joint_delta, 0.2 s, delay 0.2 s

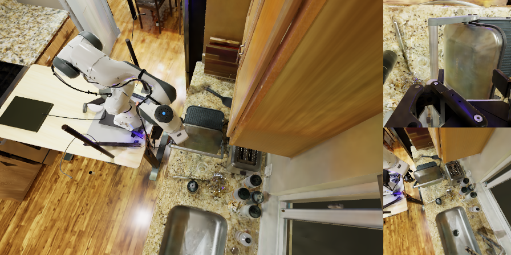R joints -4 -25 -21 -137 3 115 -25, 401 -159 400, 9 16 -98, -1 99 16, 69. Camera 542 -507 1355, -9 39 -92, 98 22 0

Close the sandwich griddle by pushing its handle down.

R507595450518555551423489
